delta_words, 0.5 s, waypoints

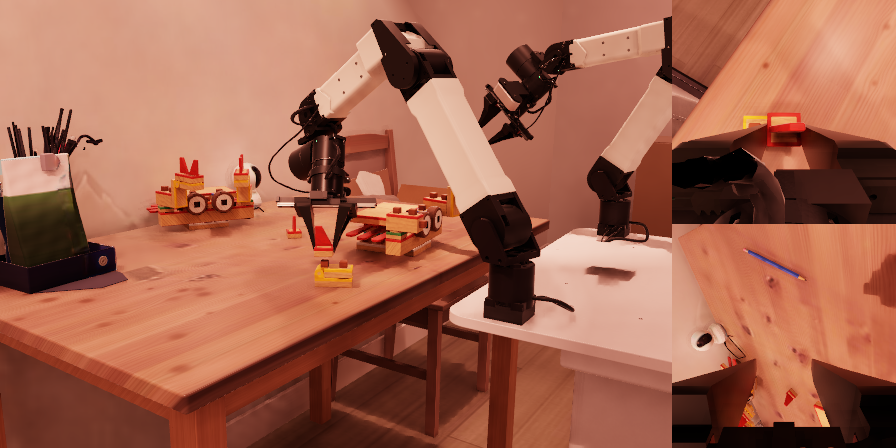R 350 117 1543, -62 71 33, 43 66 -62, 46. L -20 265 1068, -4 87 -50, -100 1 9, 31. Camera 334, 0 21 98, 100 0 0

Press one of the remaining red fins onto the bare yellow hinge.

R right 0 tipaway 0 open 1 L right 1 down 6 near 1 tipaway 0 close 13
